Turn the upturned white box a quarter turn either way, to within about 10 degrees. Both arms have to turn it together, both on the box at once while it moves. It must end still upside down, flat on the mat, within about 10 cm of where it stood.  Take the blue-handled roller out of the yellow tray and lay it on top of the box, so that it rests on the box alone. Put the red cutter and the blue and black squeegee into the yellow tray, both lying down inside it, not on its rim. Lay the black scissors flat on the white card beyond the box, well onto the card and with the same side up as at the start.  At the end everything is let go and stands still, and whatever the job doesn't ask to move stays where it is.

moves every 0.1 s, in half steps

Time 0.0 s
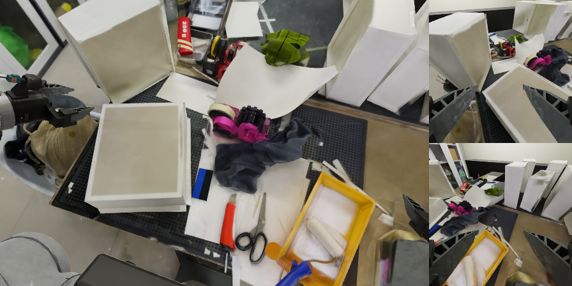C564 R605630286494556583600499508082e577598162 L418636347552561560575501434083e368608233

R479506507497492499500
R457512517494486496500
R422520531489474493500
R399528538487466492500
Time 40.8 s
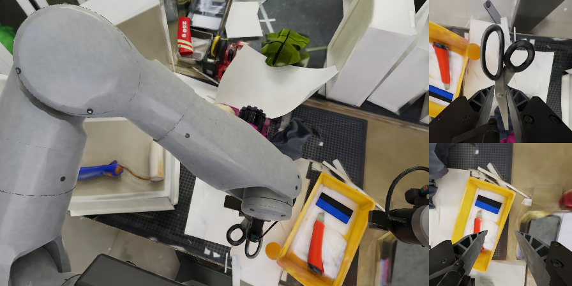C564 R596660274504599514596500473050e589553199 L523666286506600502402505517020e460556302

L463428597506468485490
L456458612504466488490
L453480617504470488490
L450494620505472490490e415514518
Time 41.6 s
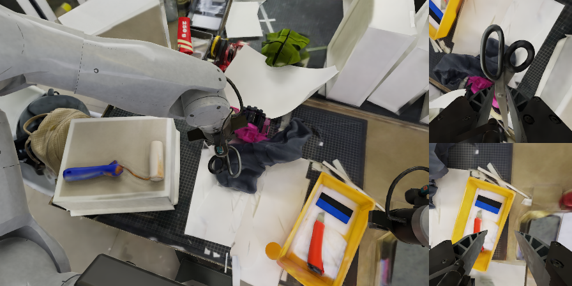C564 R596660274504599514596500473050e589553199 L504658332519597513405522477020e428556307

L448502621503470490490
L449502623503472490490
L449502623505472490490
L447502624505470490490
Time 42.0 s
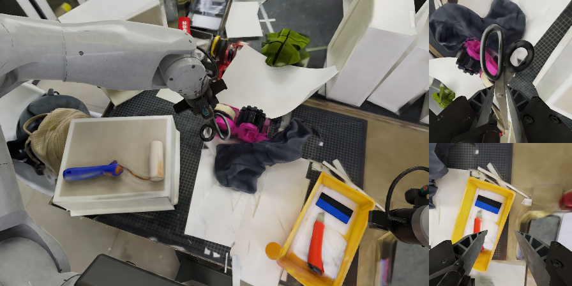C564 R596660274504599514596500473050e589553199 L494658357523595520413530459020e421560308

L448502621503472490490
L448504621503472490490
L448506621505472490490
L447522617504470488490
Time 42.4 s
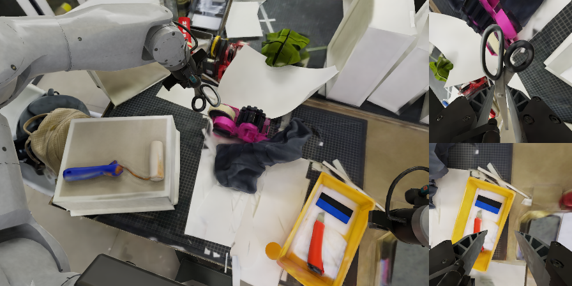C564 R596660274504599514596500473050e589553199 L484658382526593527426537444020e421568311

L448538615504468488490
L461572589502468489490
L472600568504466488490
L480612541501472491490
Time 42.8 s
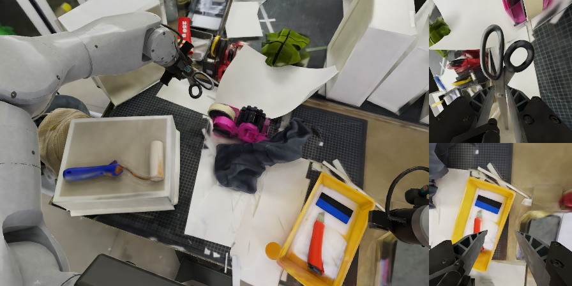C564 R596660274504599514596500473050e589553199 L477673399527589537444545430020e425581315

L484608527500478494490
L494580515501488497490
L497558503e535522505
L500538500e539506504
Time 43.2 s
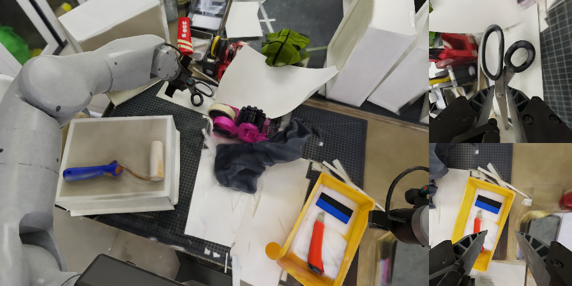C564 R596660274504599514596500473050e589553199 L476688401527588538452547426020e431590316

L494534502
L495518504501500502524
L495508504501500502524
L498504501501500502519
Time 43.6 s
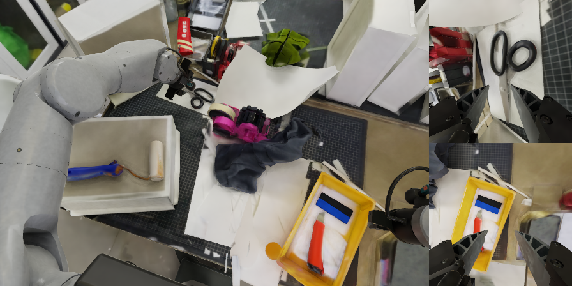C564 R596660274504599514596500473050e589553199 L476691402526588539452547426041e436590316

hold
hold
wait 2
L497476497
L493450492
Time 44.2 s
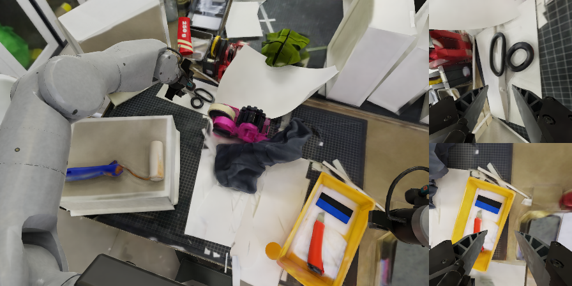C564 R596660274504599514596500473050e589553199 L476689401526589539451546426042e435587316

L489416485
L487398475
L488396466
L489402461
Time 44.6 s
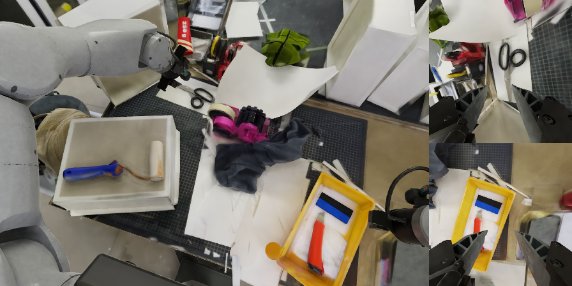C564 R596660274504599514596500473050e589553199 L473670395525589539451546426042e427571313

L491430467
L492450477
L494478487
L497492497
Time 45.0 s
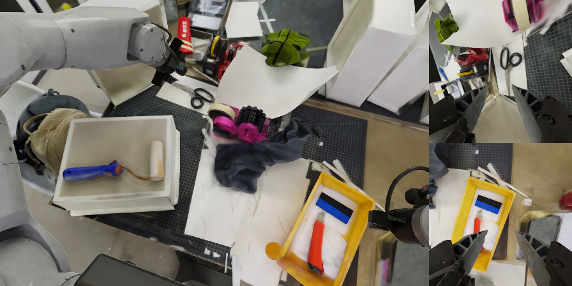C564 R596660274504599514596500473050e589553199 L472661392526588539451547426042e422563309

hold
L497502499
hold
hold
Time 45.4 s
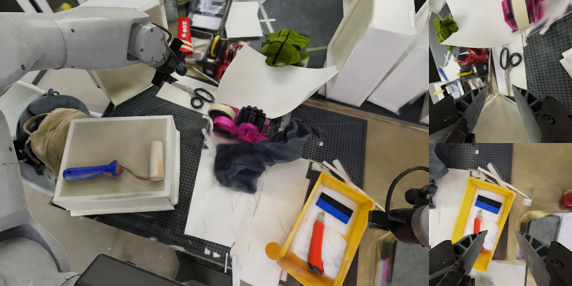C564 R596660274504599514596500473050e589553199 L472661391526588539451547426042e422563309

hold
hold
hold
hold
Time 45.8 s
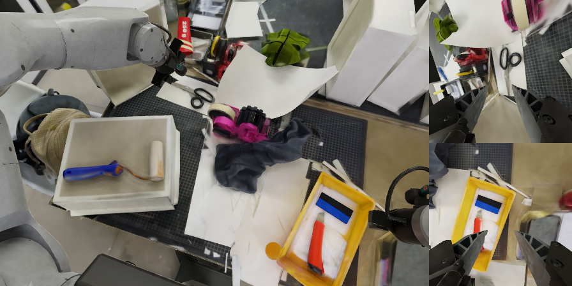C564 R596660274504599514596500473050e589553199 L472661391526588539451547426042e422563309

hold
hold
hold
hold
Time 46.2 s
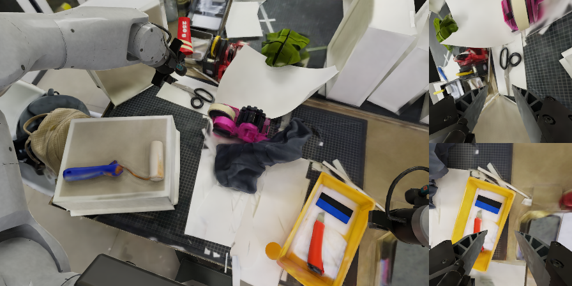C564 R596660274504599514596500473050e589553199 L472661391526588539451547426042e422563309

done
